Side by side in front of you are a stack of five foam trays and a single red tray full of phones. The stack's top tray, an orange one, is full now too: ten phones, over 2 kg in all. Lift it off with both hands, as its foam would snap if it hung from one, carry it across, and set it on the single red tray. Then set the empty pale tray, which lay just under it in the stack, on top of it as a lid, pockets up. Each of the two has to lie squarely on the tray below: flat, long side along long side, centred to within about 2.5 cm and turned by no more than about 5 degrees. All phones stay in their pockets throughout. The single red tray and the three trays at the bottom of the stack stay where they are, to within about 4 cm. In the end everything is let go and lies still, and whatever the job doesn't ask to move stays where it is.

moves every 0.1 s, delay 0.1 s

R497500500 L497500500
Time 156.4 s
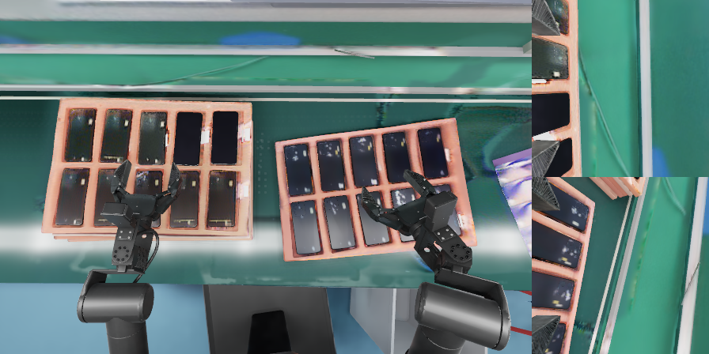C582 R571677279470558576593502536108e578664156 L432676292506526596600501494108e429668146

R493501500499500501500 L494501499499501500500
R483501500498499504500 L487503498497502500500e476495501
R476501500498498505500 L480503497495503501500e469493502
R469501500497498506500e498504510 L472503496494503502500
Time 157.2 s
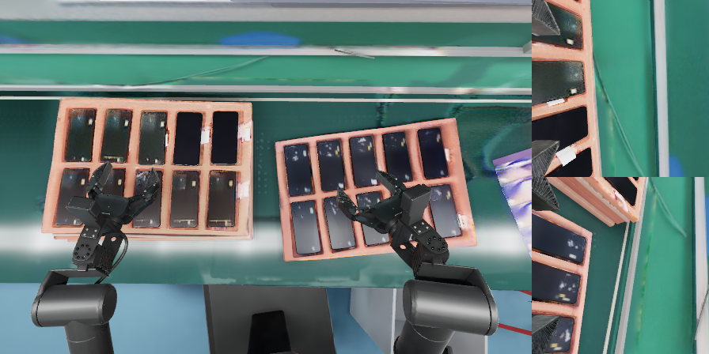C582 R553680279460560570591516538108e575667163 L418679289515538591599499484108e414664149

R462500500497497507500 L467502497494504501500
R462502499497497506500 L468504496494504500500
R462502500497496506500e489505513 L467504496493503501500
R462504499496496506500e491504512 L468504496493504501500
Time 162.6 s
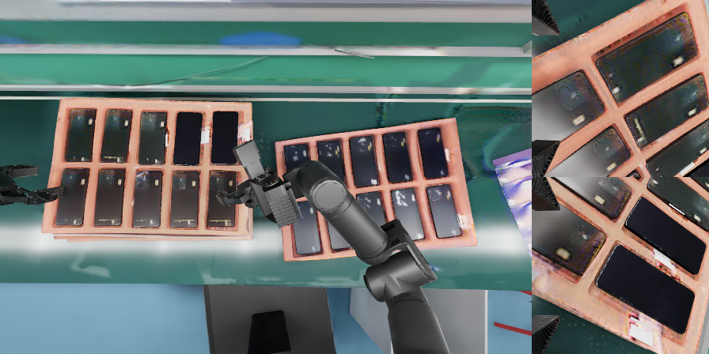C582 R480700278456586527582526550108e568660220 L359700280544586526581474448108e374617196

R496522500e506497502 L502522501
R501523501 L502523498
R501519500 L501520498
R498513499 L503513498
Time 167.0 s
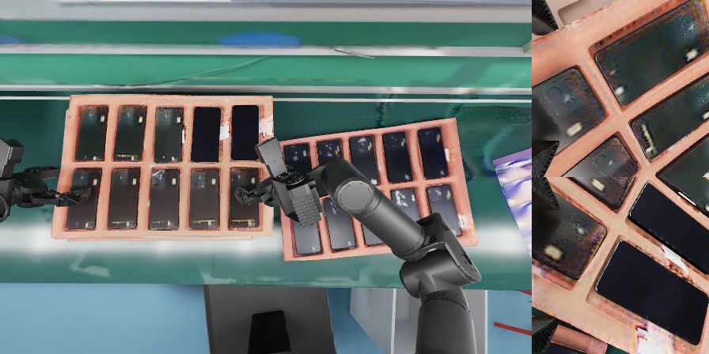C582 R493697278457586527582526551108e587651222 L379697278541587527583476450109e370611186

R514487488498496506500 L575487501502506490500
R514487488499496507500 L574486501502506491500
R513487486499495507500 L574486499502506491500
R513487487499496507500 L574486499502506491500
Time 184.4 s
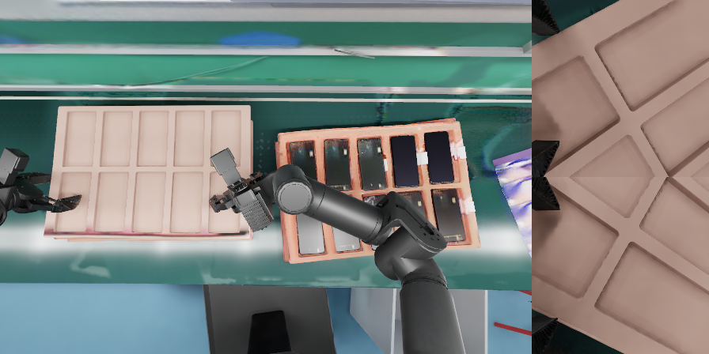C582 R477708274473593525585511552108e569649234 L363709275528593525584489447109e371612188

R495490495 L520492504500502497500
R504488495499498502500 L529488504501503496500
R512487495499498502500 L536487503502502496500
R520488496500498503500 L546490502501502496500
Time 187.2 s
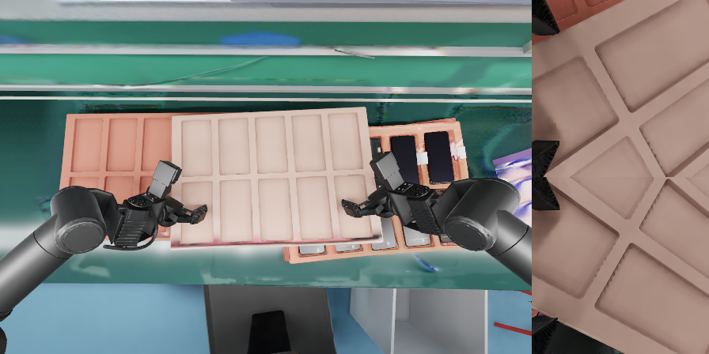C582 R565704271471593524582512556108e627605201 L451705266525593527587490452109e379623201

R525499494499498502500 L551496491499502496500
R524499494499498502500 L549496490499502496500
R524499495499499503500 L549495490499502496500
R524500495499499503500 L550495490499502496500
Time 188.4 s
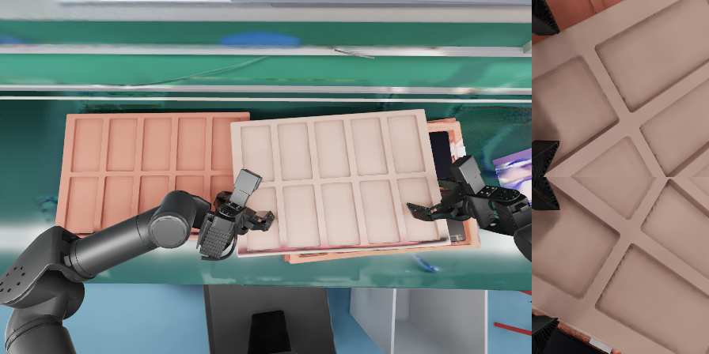C582 R610704269471593523580511559108e627581195 L496704262526593527588489454109e404639219

R522500498500498503500 L546496491499501497500
R521500497499498503500 L546496491499502497500
R521501498500498503500 L545496491499502497500
R521501499500498504500 L545495491
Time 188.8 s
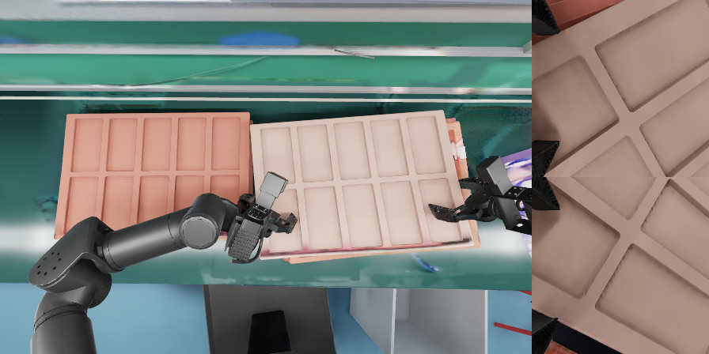C582 R622704268471593523580511559108e627582194 L509705260526593527588489454109e413642223

R521502498499498504500 L544495491e530498515
R518510499500498503500 L542504492499501498500e529498513
R516519499500498503500 L539511494
R510520497499498503500 L534512493
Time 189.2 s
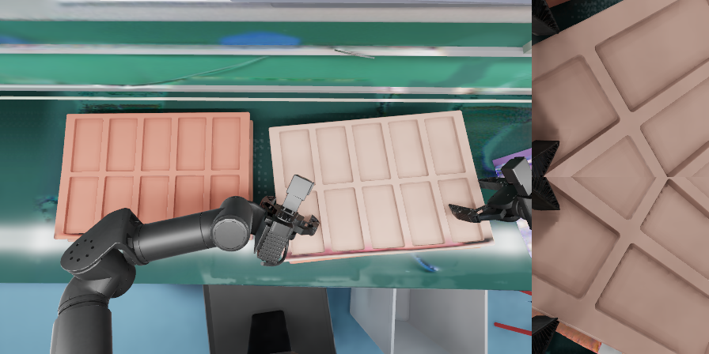C582 R636706268471593523579510560108e628586195 L523707259525593527589489455109e424644227

R501524499500498504500 L525516493499501497500
R493526502501498504500 L518520495500501497500
R488520500500499504500 L512514494e506500501
R487513501500498503500 L512508494499501497500e504498502
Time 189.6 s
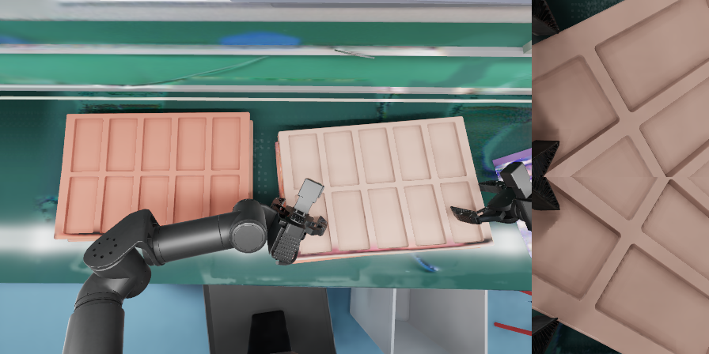C582 R642715267471593522579511560108e629596196 L528716258525593528589489455109e431646227

R487514502500498503500 L511507497500501497500
R487513501500499504500 L509506497
R489508500500499503500 L508503496
R494502501 L505500497499501499500
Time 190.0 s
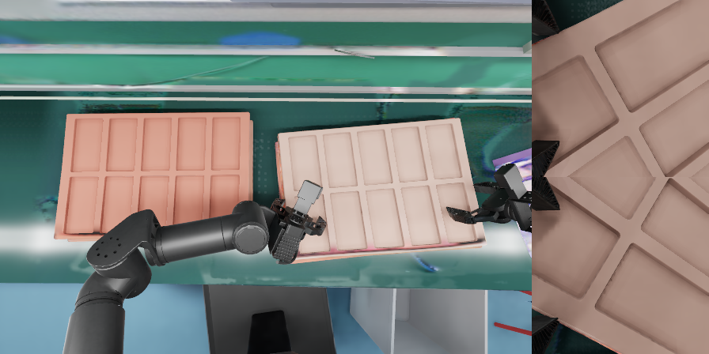C582 R642720267470593522580511560108e628601196 L529720258525593528589489455109e431646227

R498501501500499501500 L502500497
R499500501 L501499498
R501499502 L499498499
R503498502 L497498499
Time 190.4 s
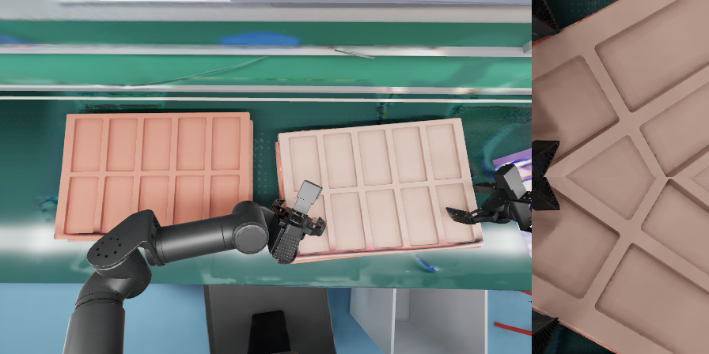C582 R642720267469593522579512560108e628602196 L529721257526593527588488455109e431646227

R505498502501500499500 L495498500
R506499502 L494498501
R507499501 L494498501500500501500
R506499500 L495498500
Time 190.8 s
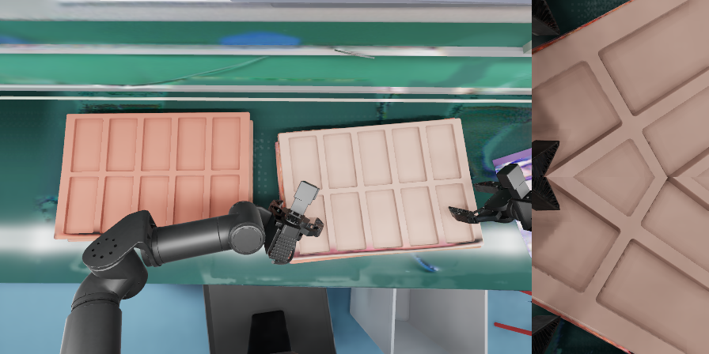C582 R644720267470593522579511560108e628603196 L527720257526593527588488455109e429646227

R503499501 L498498500
hold
hold
hold
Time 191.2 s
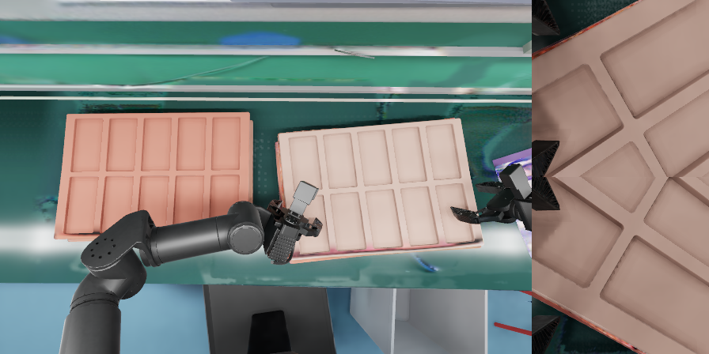C582 R645720267470593522579511560108e628603196 L526720257525593527588489455109e429646227

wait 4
R501494500 L499494500
R502488501 L497488500
R506474500 L495474500
R508464500 L492464500
R511459499 L493458502
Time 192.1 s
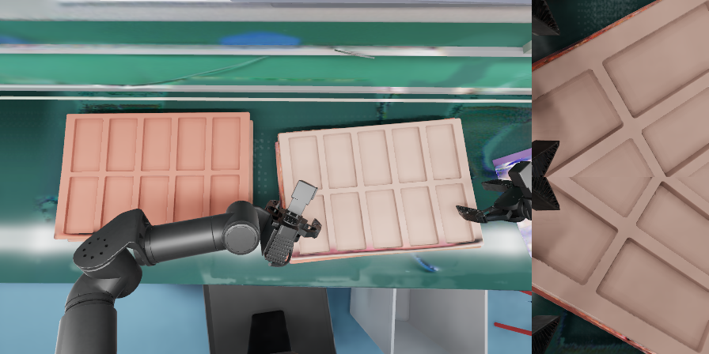C582 R647712268470593523579511560108e628598196 L524713256525593526589489455109e426644228

R509460499 L493458502
R507471499 L495469501
R505481500 L497480501e492481510
R501493498 L498492500e494484508
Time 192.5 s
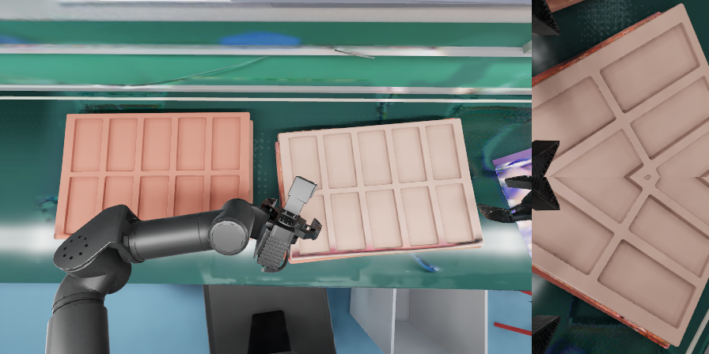C582 R650698268470593522579511560108e628587195 L521698256526593526589488455109e423639230

R501498499 L498498502
hold
hold
hold
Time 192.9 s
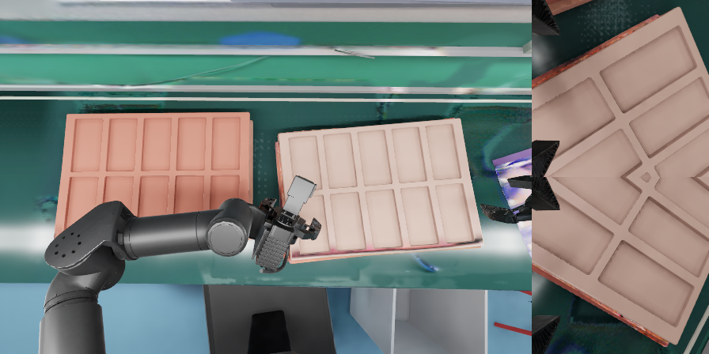C582 R651697268470593523579511560108e628586195 L521697257525593527588489455109e422636232

hold
hold
hold
hold
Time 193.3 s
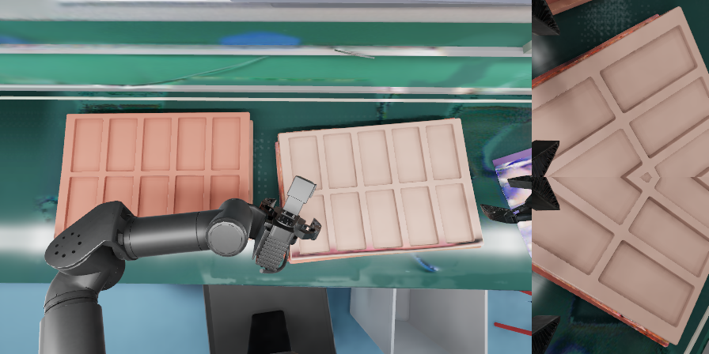C582 R651697268470593522579511560108e628586195 L521697257526593527588489455109e422636232

hold
hold
hold
hold
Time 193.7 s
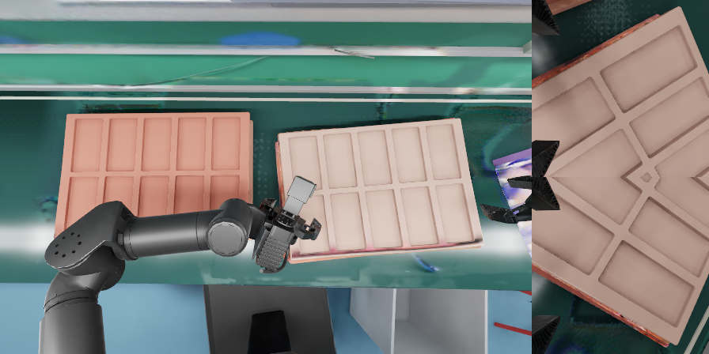C582 R650697268470593522579511560108e628586195 L521697257526593527588489455109e422636232

hold
hold
hold
hold
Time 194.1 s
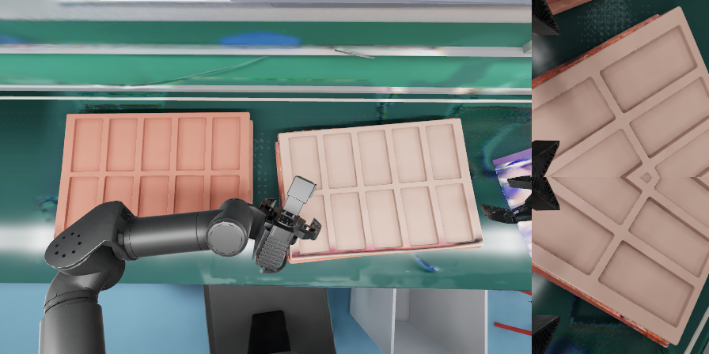C582 R650697268470593522579511560108e628586195 L521697257526593527588489455109e422636232

done
